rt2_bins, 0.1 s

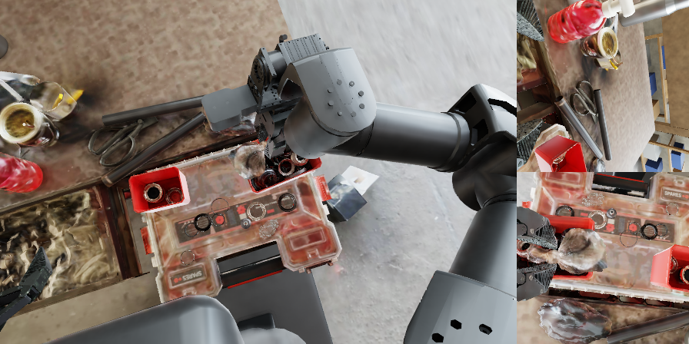R 343 -167 153, -12 16 -98, 98 14 -10, 21. L 276 321 184, 79 -25 -56, -30 -95 -1, 95. Camera 170 -105 773, 19 -5 -98, -26 -97 0

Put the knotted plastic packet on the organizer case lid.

0 129 140 126 129 132 128 255 128 128 128 128 128 128 0
